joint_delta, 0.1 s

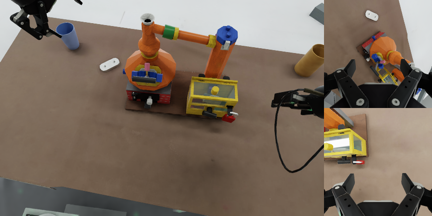R joints 42 -35 -28 -141 -15 131 26, 466 -293 252, 33 18 -93, 1 -98 -19, 87. L joints -17 -25 2 -113 -5 113 -74, 502 291 422, 39 -17 -91, 81 -41 42, 87. Camera 140 4 763, 45 8 -89, 19 -98 1

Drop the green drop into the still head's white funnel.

R500500500500500500500501 L501503499506501497498501
